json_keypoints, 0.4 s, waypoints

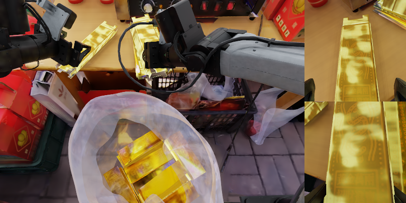R 420 -13 54, 63 38 -67, 28 -92 -26, 58. L 447 216 87, 76 -36 -54, -51 -84 -17, 84. Camera 38 6 450, 49 -2 -87, -3 -100 1
{"right": {"points": [343.6, -59.2, 134.9, 408.8, 22.5, 64.3, 430.8, -49.4, 44.2]}, "left": {"points": [355.7, 258.1, 152.3, 420.1, 171.7, 78.2, 473.7, 259.3, 95.9]}}

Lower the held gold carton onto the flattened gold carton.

{"right": {"points": [356.5, -52.1, 135.1, 423.5, 27.9, 64.5, 443.7, -43.4, 44.6]}, "left": {"points": [355.1, 258.1, 150.9, 418.8, 171.7, 76.1, 472.6, 259.5, 93.4]}}
